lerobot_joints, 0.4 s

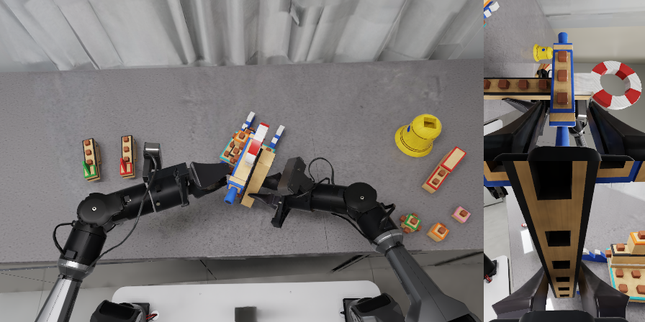R joints 19 73 -51 77 51 -87, 259 -33 166, 31 87 -39, 92 -38 -12, 31. L joints -14 65 -61 -79 54 -6, 247 36 282, 36 -92 -16, 4 -15 99, 49. Camera -6 -8 888, 42 1 -91, -2 -100 -2
{"right_j1.pos": 18.8, "right_j2.pos": 72.7, "right_j3.pos": -50.9, "right_j4.pos": 76.7, "right_j5.pos": 50.7, "right_j6.pos": -87.3, "right_grip.pos": 32, "left_j1.pos": -13.7, "left_j2.pos": 64.9, "left_j3.pos": -61.1, "left_j4.pos": -79.0, "left_j5.pos": 54.2, "left_j6.pos": -6.4, "left_grip.pos": 49}

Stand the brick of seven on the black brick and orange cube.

{"right_j1.pos": 17.8, "right_j2.pos": 70.8, "right_j3.pos": -49.5, "right_j4.pos": 77.3, "right_j5.pos": 50.4, "right_j6.pos": -87.8, "right_grip.pos": 0, "left_j1.pos": -3.2, "left_j2.pos": 61.3, "left_j3.pos": -59.0, "left_j4.pos": -77.1, "left_j5.pos": 64.4, "left_j6.pos": -3.6, "left_grip.pos": 49}
